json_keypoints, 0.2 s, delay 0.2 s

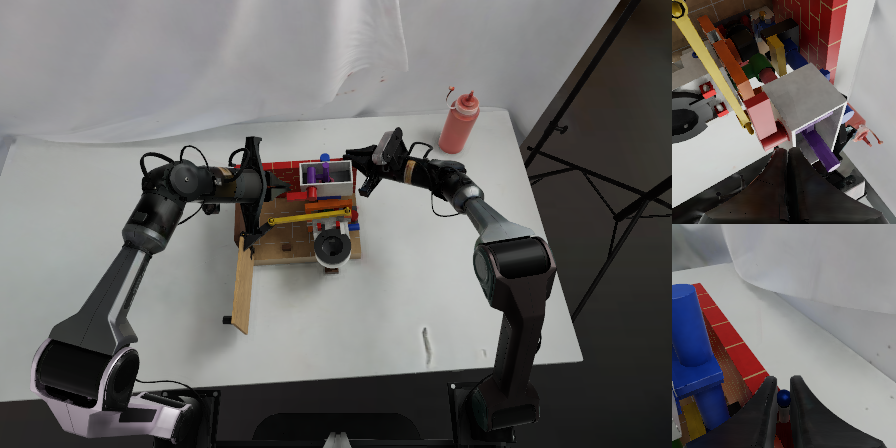R 506 -49 190, 45 86 -26, 89 -46 -1, 7. L 379 86 283, 38 -59 -71, 87 -5 50, 0. Camera -7 -10 940, 42 0 -91, -3 -100 -1
{"right": {"points": [452.6, -151.9, 221.2, 494.1, -42.8, 190.3, 518.4, -55.5, 190.1]}, "left": {"points": [334.0, 157.0, 368.2, 388.0, 85.3, 287.8, 370.6, 86.2, 277.9]}}

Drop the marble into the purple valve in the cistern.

{"right": {"points": [450.1, -157.5, 256.4, 494.8, -50.1, 225.3, 512.5, -59.4, 225.3]}, "left": {"points": [334.0, 157.0, 368.2, 388.0, 85.5, 287.8, 370.7, 86.4, 277.9]}}
